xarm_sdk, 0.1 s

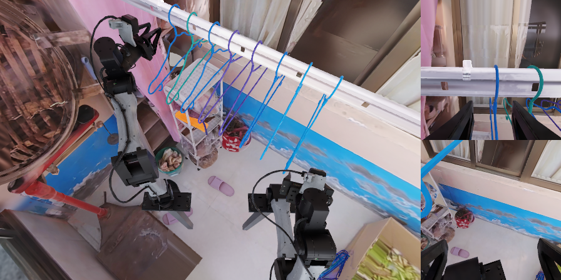R 25 -277 1312, 84 -28 -47, -27 -96 9, 98. L 440 224 1563, 82 -55 15, -56 -83 2, 43. Camera -199 15 2034, 45 3 -89, 2 -100 -2
right.set_servo_cartesian([25.1, -277.1, 1312.1, 168.6, -61.5, -5.7])
right.set_gripper_position(849)
left.set_servo_cartesian([439.9, 224.0, 1562.8, 8.2, -81.2, 137.9])
left.set_gripper_position(376)

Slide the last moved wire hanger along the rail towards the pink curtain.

right.set_servo_cartesian([25.1, -277.2, 1312.1, 168.6, -61.4, -5.7])
right.set_gripper_position(850)
left.set_servo_cartesian([432.4, 221.3, 1562.9, 5.5, -81.0, 140.3])
left.set_gripper_position(380)
